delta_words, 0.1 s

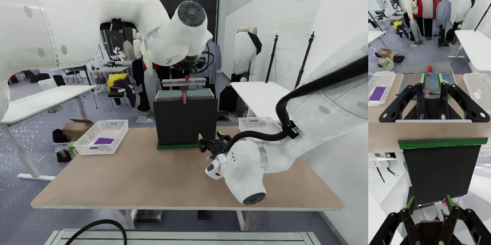R 99 391 609, -23 0 97, -97 0 -23, 81. L 14 122 743, -2 51 86, 100 1 2, 36. Camera 547, -2 47 88, 100 4 0

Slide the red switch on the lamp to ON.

R right 0 open 1 L left 1 up 11 near 16 tipaway 0 close 1
